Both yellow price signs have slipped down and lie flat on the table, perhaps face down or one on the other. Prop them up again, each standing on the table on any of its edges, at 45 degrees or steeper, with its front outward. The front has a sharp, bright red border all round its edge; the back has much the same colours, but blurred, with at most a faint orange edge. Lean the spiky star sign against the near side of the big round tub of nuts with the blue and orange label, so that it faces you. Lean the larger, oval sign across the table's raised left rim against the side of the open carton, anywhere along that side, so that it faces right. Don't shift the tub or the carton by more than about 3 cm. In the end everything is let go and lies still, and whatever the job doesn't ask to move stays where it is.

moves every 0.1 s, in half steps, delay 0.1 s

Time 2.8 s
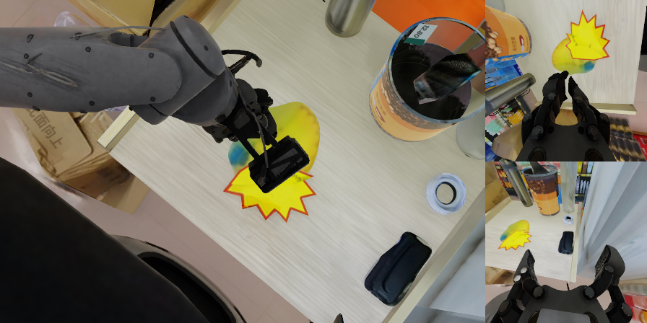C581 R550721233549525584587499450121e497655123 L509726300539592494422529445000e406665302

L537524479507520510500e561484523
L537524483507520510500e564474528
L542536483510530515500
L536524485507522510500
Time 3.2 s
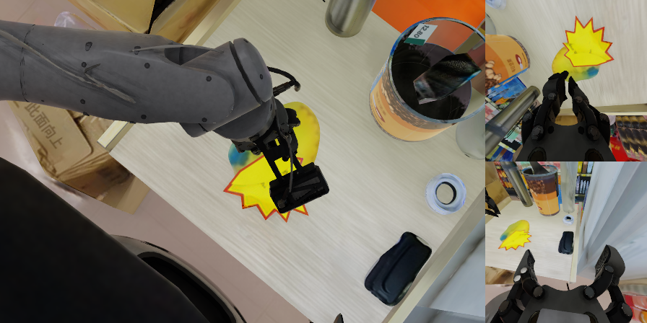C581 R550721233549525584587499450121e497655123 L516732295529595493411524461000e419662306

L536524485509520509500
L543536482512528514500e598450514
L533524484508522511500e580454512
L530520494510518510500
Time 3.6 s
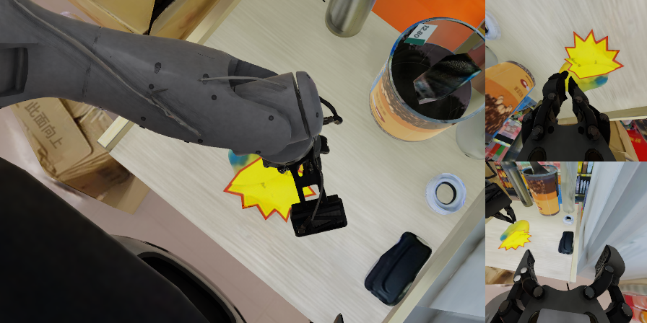C581 R550721233549525584587499450121e497655123 L524738290521598494404519478000e436656307

L534526489510520510500
L535526480507522510500
L520514498506514505500
L515510504506510505500
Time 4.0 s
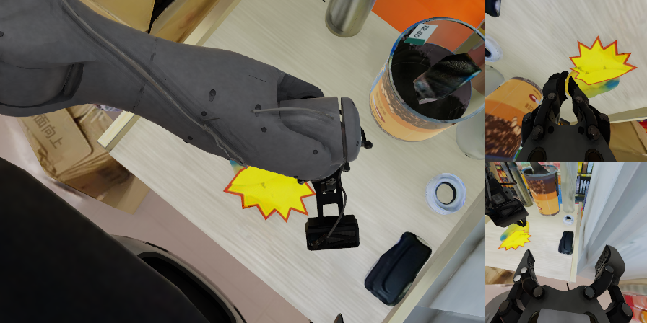C581 R550721233549525584587499450121e497655123 L530743287514599496401513492000e450651304

L517512496505510507500e548470485
L518512495506510505500e551468481
L514510500507510503500
L510508500504508502500
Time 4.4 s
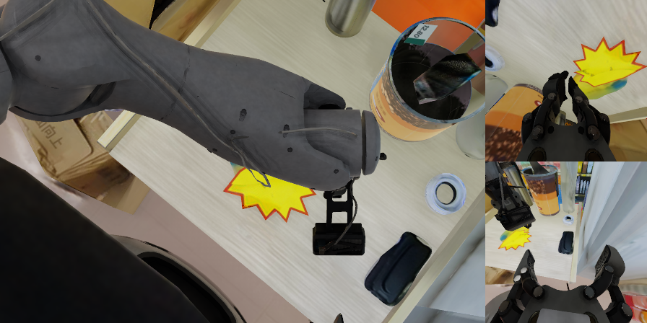C581 R550721233549525584587499450121e497655123 L533746286510599498400510499000e458646301

L510506498502506503500
L509506499502506503500e532476483
L510504498504506502500e533472484
L509504506507506503500
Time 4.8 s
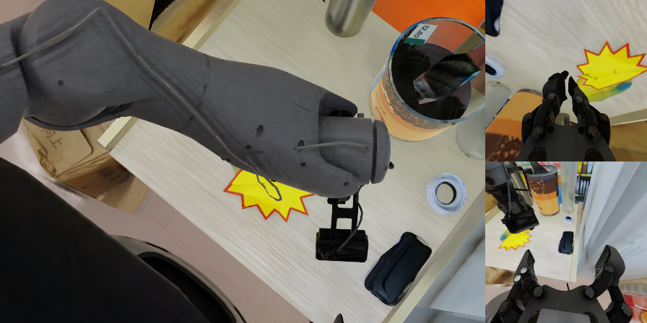C581 R550721233549525584587499450121e497655123 L535748284508600498400508503000e463644298

L508504501
L504502502
Le508492497
Le506492498
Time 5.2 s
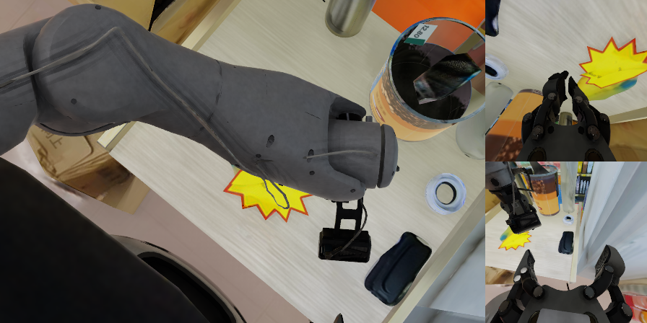C581 R550721233549525584587499450121e497655123 L536748285507600500400507505000e466642295

hold
hold
hold
L492510503
L483518504
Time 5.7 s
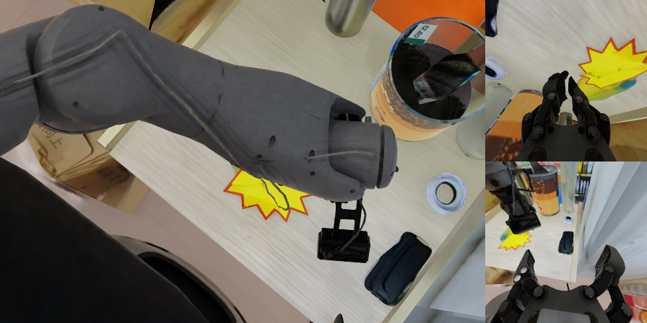C581 R550721233549525584587499450121e497655123 L536748285507600500400507505000e466641295

L477522506
L482516503
L490512502e508490497
L496512501e513488491
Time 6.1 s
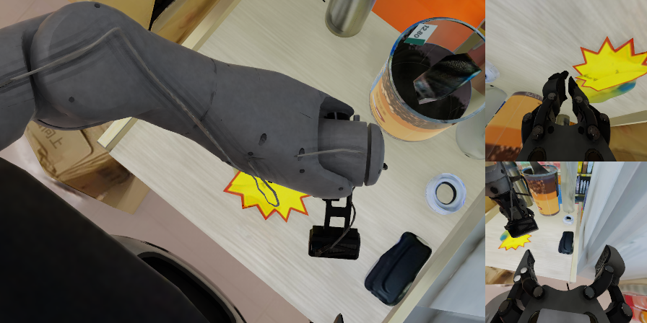C581 R550721233549525584587499450121e497655123 L533752286507600499400507505000e465642296

L499510506
L500512503
L500512500
L499510498
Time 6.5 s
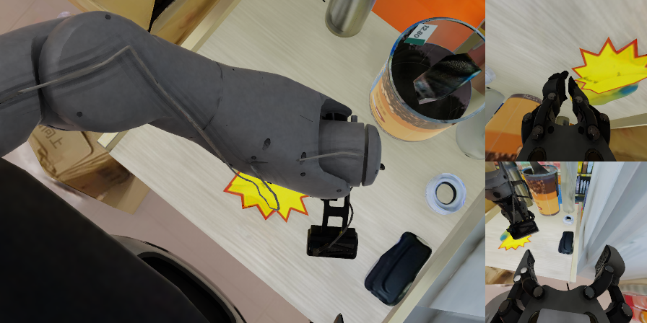C581 R550721233549525584587499450121e497655123 L533754286507600500400507505000e467641295

L500510500
L499512498
L497510500
L499504498e507496493
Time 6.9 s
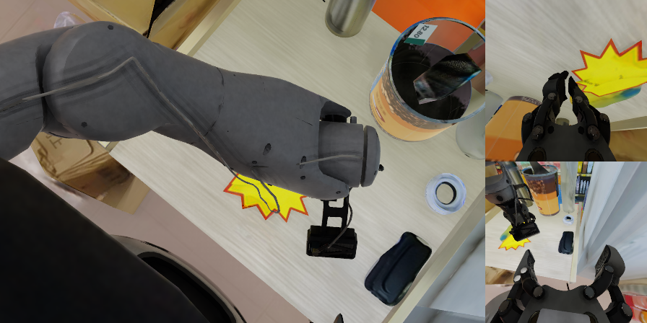C581 R550721233549525584587499450121e497655123 L533756286507600500400507505000e467642293

Le508494494
hold
hold
hold
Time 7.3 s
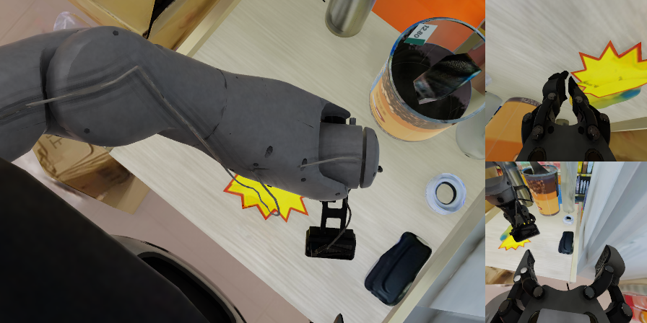C581 R550721233549525584587499450121e497655123 L532756286507600500400507505000e468642293

hold
L500504500
L500506500
L497506500
L497504500
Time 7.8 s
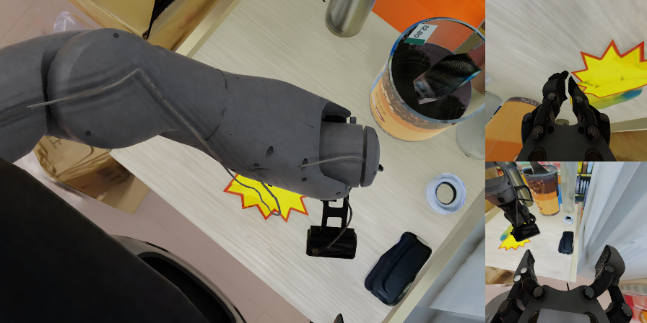C581 R550721233549525584587499450121e497655123 L533756286507600500400507505000e468642292

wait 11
L492504499
L484506499
L472506498
L461506496
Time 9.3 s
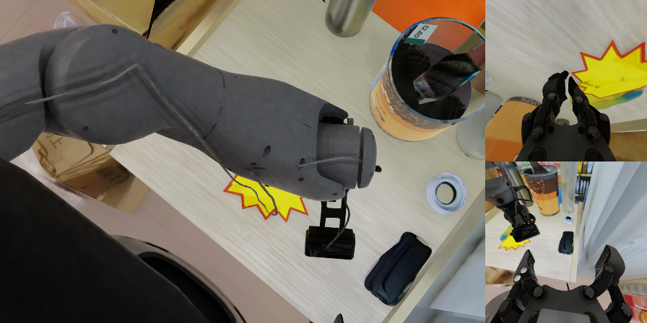C581 R550721233549525584587499450121e497655123 L532756286509600501401509505000e467642294

L456506497
L456506497
L455506495
L455506495e489486520
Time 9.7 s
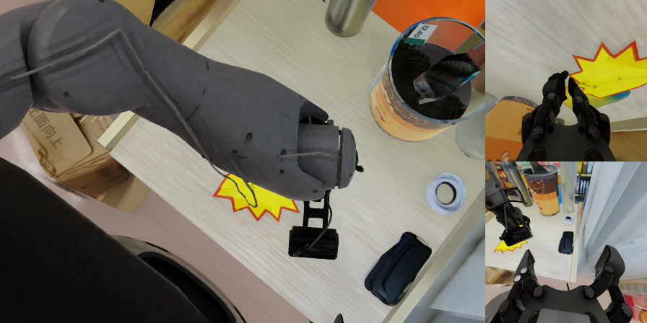C581 R550721233549525584587499450121e497655123 L526756286509600501401509505000e463640299

L455506495e491486519
L454506498
L456508499
L457508498
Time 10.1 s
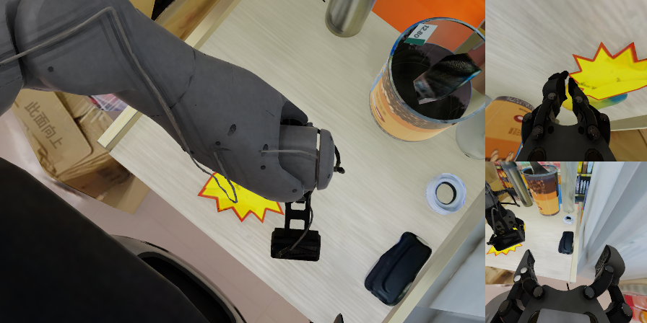C581 R550721233549525584587499450121e497655123 L520756285509600500401509505000e461638304

L464506498
L467506499
L469506497
L472508498
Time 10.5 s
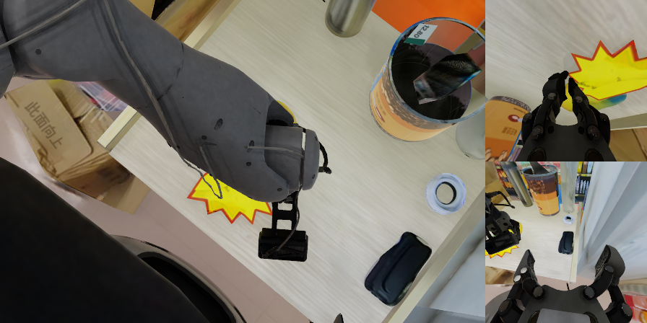C581 R550721233549525584587499450121e497655123 L516756285509600500401509505000e459637306

L473506500
L473506500
L474506498e501492504
L476504500e501492504
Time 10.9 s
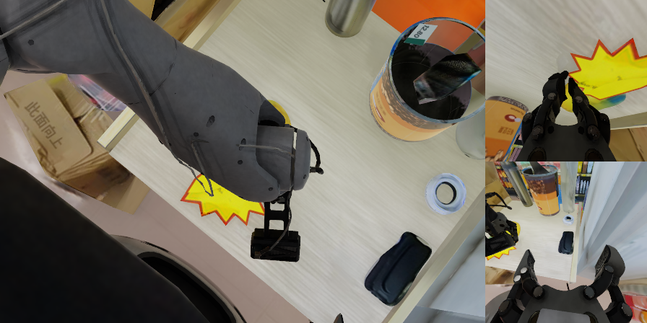C581 R550721233549525584587499450121e497655123 L514756285509600500401509505000e457637307

L477502499
L483504500
L488504501
L490504500
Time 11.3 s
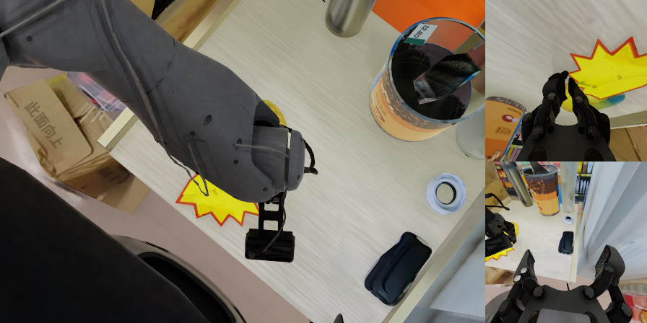C581 R550721233549525584587499450121e497655123 L512756285508600500400508505000e458635308

L490504500
L490504500
L490504500
L490504500
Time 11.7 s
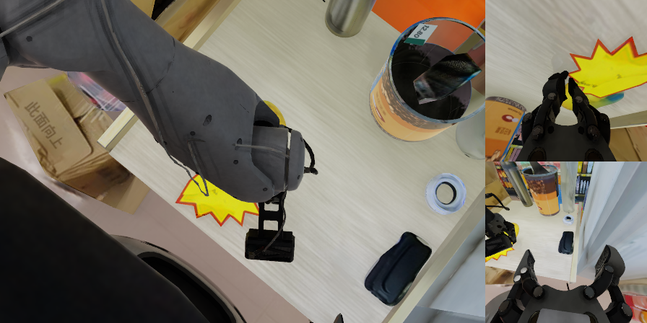C581 R550721233549525584587499450121e497655123 L512756285508600500400508505000e457635308

L490504500
L490504500
L490504500
L490504500
L490504500
L490504500
L484506499
L477506499
L467506499
L459506497
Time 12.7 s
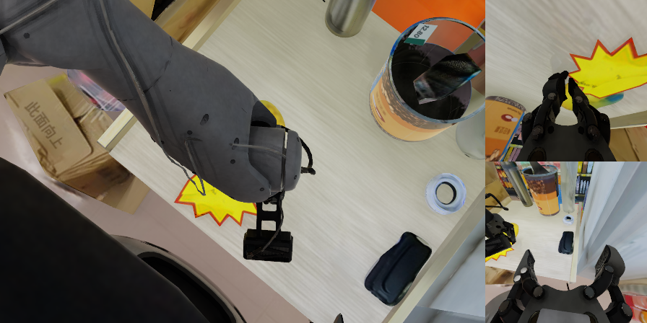C581 R550721233549525584587499450121e497655123 L511756285509600500401509505000e457635309

L456508497
L456508497
L453506496
L452508497
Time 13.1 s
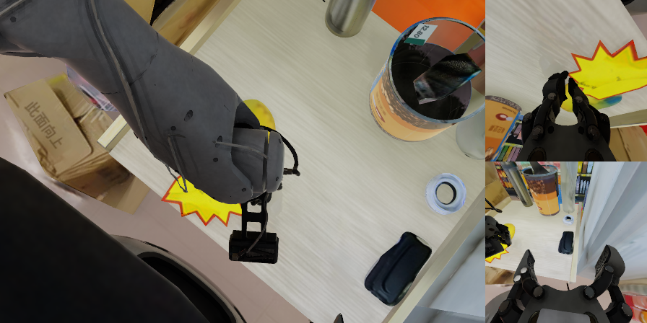C581 R550721233549525584587499450121e497655123 L506756284509600500401509505000e454635311

L453508496
L456508497
L462506498
L466506500
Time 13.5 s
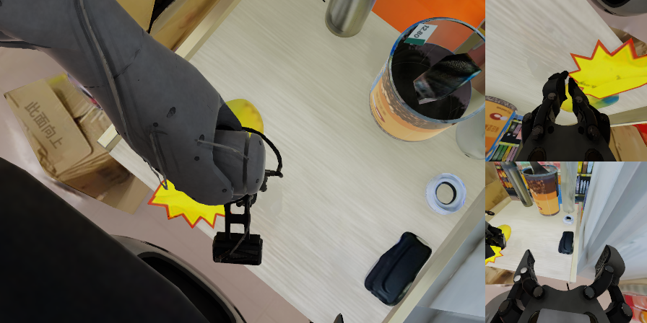C581 R550721233549525584587499450121e497655123 L500756284510600500401510505000e451634313

L467506499
L470506499
L473506500
L476506500
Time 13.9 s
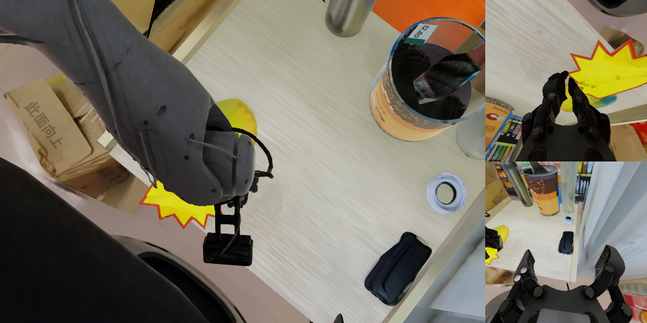C581 R550721233549525584587499450121e497655123 L497756283509600500401509505000e450634314

L476506500
L474504498
L476502500
L481502501
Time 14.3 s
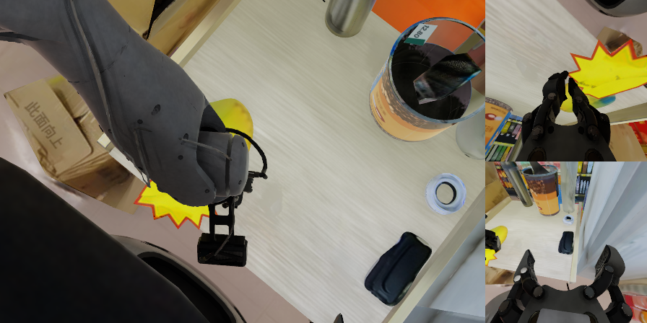C581 R550721233549525584587499450121e497655123 L495756283509600500401509505000e449633315

L488502501
L490502500
L491502501
L491502501
L491502501
L491502501
L491502501
L493502500
L493502500
L493502500
L493502500
L493502500
L493502500
L483504500
L474506498
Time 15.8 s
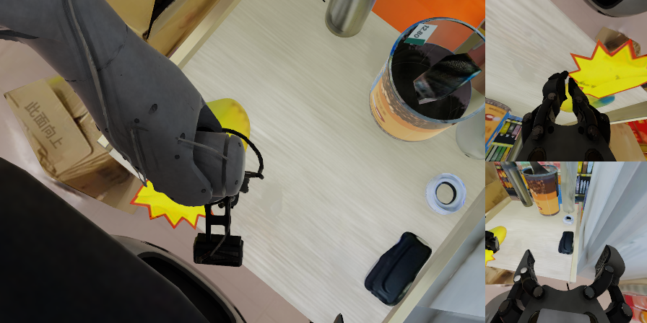C581 R550721233549525584587499450121e497655123 L494756283508600500400508505000e448633316

L477502499
L482496498
L490484500
L500470500
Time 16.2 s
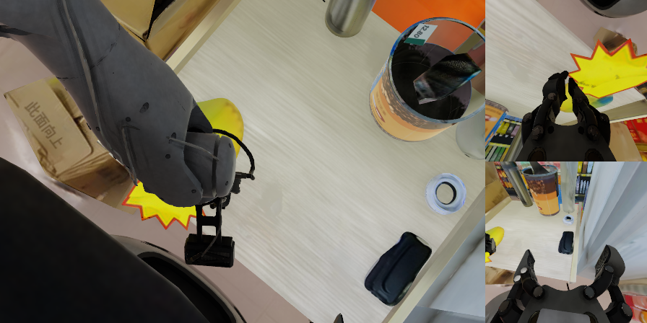C581 R550721233549525584587499450121e497655123 L490756283507600500400507505000e447632317

L508464501
L510466500
L510480500
L508490501
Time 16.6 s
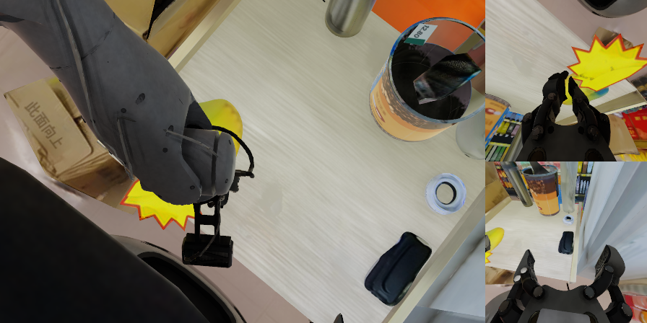C581 R550721233549525584587499450121e497655123 L490751283507600500400507505000e446629318

L504496499
L504496499
L504496499
L504496499
L504496499
L504498499
hold
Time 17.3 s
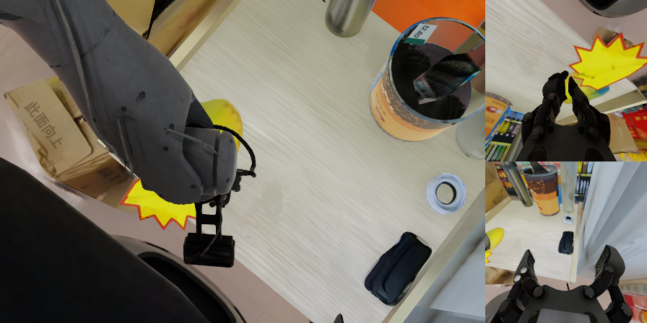C581 R550721233549525584587499450121e497655123 L491750283507600500400507505000e446628318

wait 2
L496498498496486498540
L490496497493470493540
L485496496491464491534
L483496493490464492515
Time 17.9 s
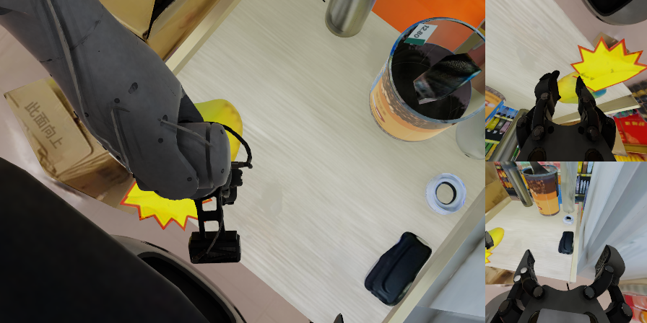C581 R550721233549525584587499450121e497655123 L491749283511599499401511491033e442629320

L487496492490464492505
L485496493491464494500
L485496493491464494500
L485496493491464491500e443524506
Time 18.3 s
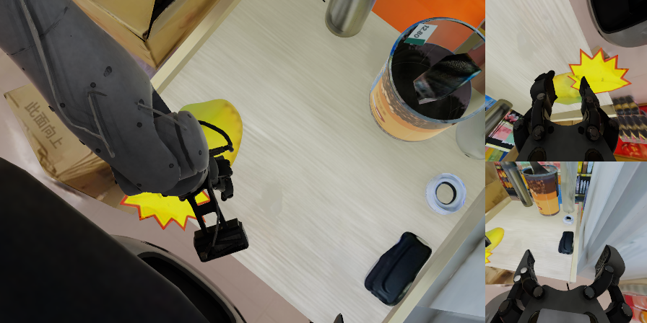C581 R550721233549525584587499450121e497655123 L488748283517598496408515464043e433632322

L485496493491464491500e439526504
L484496492490464492500
L486496490490464492500
L484496492490464492500
